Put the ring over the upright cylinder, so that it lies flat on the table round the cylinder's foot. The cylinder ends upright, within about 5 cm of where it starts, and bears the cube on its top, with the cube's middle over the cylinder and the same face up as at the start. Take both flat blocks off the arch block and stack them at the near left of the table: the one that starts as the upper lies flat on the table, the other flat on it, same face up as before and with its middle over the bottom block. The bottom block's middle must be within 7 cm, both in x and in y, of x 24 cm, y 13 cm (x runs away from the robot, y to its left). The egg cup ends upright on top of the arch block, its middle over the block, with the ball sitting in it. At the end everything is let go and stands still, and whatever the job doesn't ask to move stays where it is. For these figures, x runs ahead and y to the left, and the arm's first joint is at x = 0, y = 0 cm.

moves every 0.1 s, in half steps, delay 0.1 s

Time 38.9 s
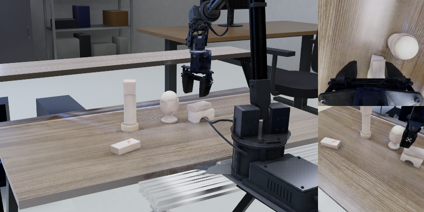C516 R523566507498600501434498575046

R518512528
R516510522
R515508518
R513506513
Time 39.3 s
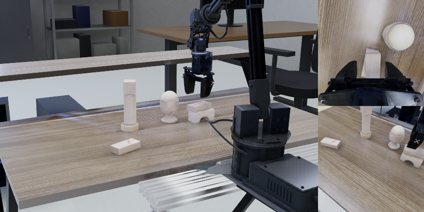C516 R524568512499600501435498576046

R512508511
R512510511
R512512511
R513510513
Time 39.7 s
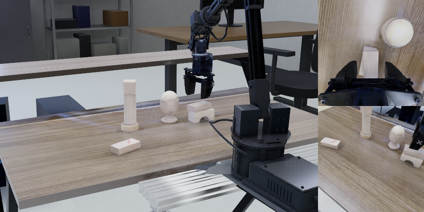C516 R524569513499600501435499576046

R511508509
R511502507
R510500503
R510502503
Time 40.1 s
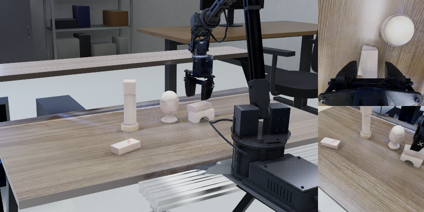C516 R525570514499600500435499576046

R510502503
R510502503
R507500502
hold
hold
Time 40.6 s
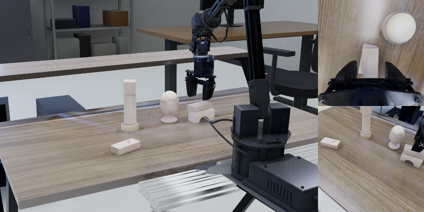C516 R526570515499600500436499576046

hold
R501520497
R501538497
R502536495
R502528493
R501516496
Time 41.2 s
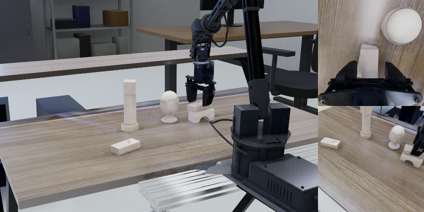C516 R526575515499600501436499576046

R501508496
R500504494
R501504496
R501504496500500500476
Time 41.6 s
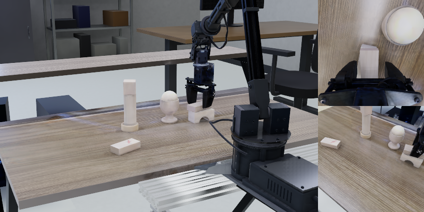C516 R526576515499600501436499576046

R501504496500500500476
R501502496500500500485
R501500497500500500493
R502500499500500500493
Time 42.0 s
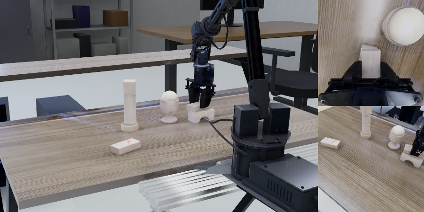C516 R526576515499600501435499576029

R499502498500500500493
R493474486
R487446475
R481446456503498501490
R477458445507498502490
R473472441
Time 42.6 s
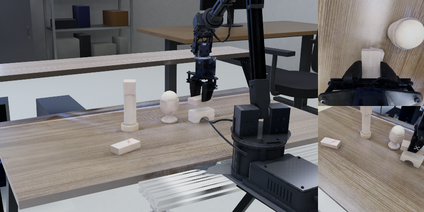C516 R526570508499600500436499577029

R467478442503494501490
R462480439504494501490
R461484442
R454486446
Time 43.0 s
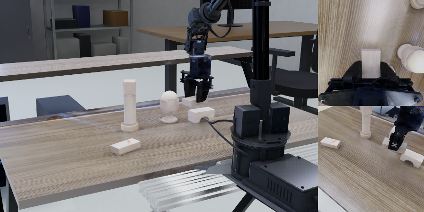C516 R521567496500600500434500576029

R448490446503496503490
R447492444501494504490
R444494443501494502490
R442496444
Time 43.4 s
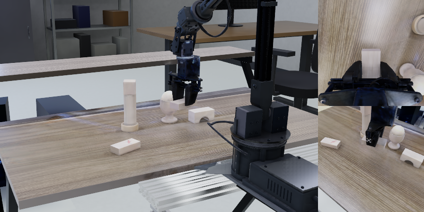C516 R513566485500600501433500575029

R444496447503494503490
R442504448501494502490
R438510449
R440512449498494501490
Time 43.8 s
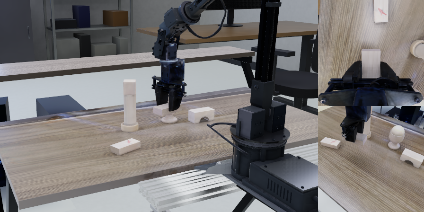C516 R503566475500600502433499574029

R436516455498494501490
R429520461
R431522465499494503490
R454510478499494503490
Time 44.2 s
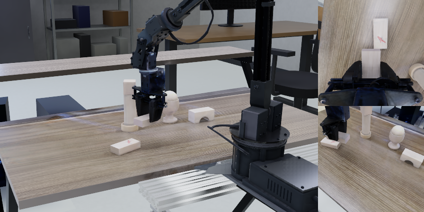C516 R493570467501600501431500572029

R464512483
R464518487
R463520485
R468516486
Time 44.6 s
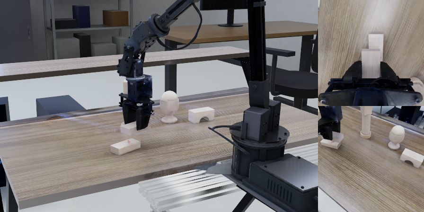C516 R487574465501600500429500571029

R471512489
R476510491
R483510493
R487510494
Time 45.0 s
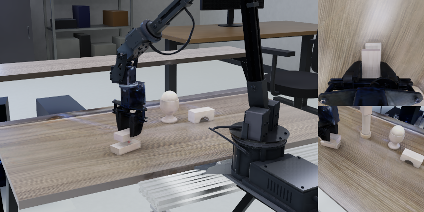C516 R484577463501600500429500571029

R489512493
R491512493
R494510494
R492504494
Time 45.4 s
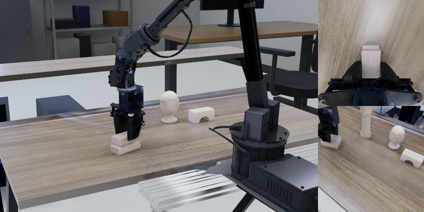C516 R482578464499600501429499570029

R492502494
R494500494
R491500493
R494500494
R494500494
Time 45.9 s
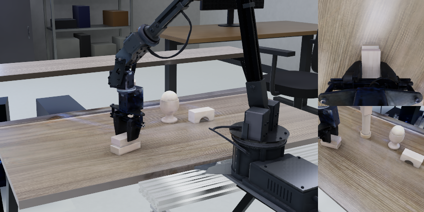C516 R482579464499600501429499571029

R494500496
R497500497
hold
hold
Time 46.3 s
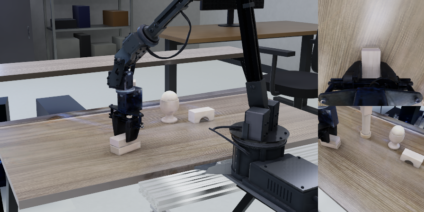C516 R482579463499600501429499571029

hold
R500500500500498500518
R500500500500498500518
R500500500500500500513
hold
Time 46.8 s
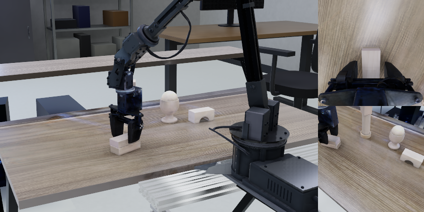C516 R482579463499600501429499571045

hold
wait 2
R501482504507496514507
R503464509512492528507
R514462510516492533500
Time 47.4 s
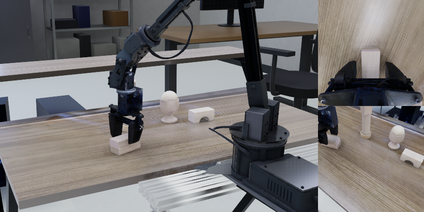C516 R481578462493600503428493569049

R522470514517494532500
R534482514521496529500
R539488516522498528500
R544494518525500523500
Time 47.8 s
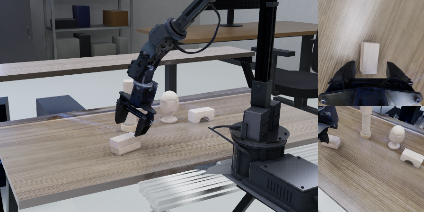C516 R485573464470594514427468561051

R546496522528502520500
R543496525532502514500
R541496528533504510500
R538496529535502505500
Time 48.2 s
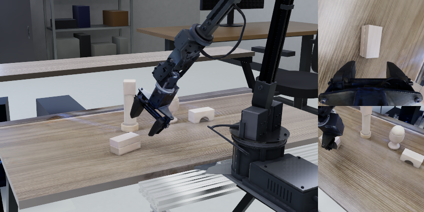C516 R492573468458584533433446551051

R536500532534504501500
R535504533534502495500
R535510533530506488500
R532508531529506486500
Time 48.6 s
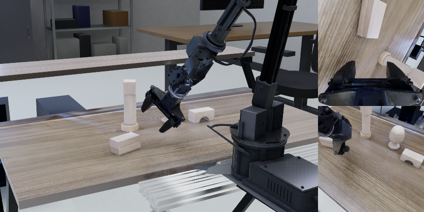C516 R497572475457572554433434534051

R529508530530502483500
R524506528529500479500
R519508525526500478500
R514508527524500477500
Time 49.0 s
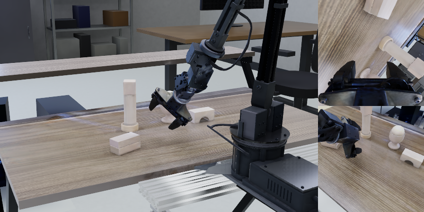C516 R502572481465562570426436520051

R512510528523500475500
R509510526522500473500
R507510525522500471500
R501510527521498474500
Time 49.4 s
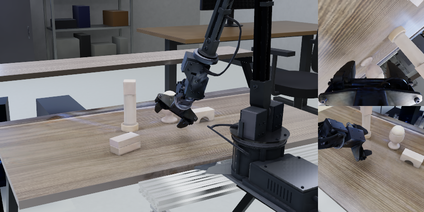C516 R506573487477554581415448511051

R501512527520498472500
R500512525519500470500
R498512524519500470500
R496514525519500470500
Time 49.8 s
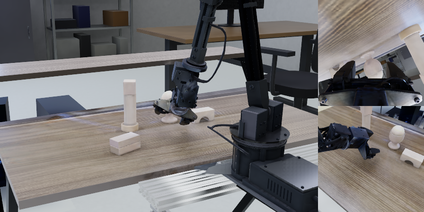C516 R507574492487544589406465504051

R495514523517502471500
R496510514511502482500
R496508512510500486500
R497506516513502483500
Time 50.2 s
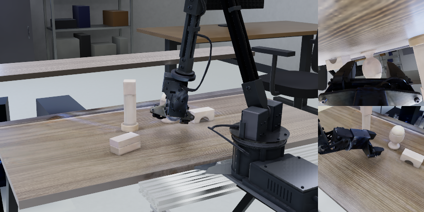C516 R506576496495535593402481502051

R497510516511502482500
R497506510504500488500
R499504511507502489500
R499502515512504485500
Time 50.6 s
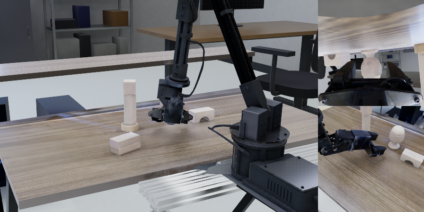C516 R506577498500529596400491502051

R499506515511504482500
R499506509507502489500
R497504503
R496502501
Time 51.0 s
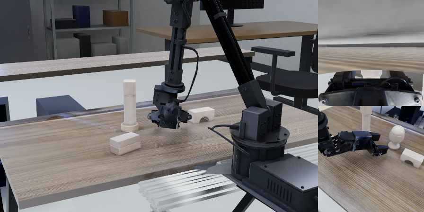C516 R506577500504523597400500504051

hold
hold
hold
hold
hold
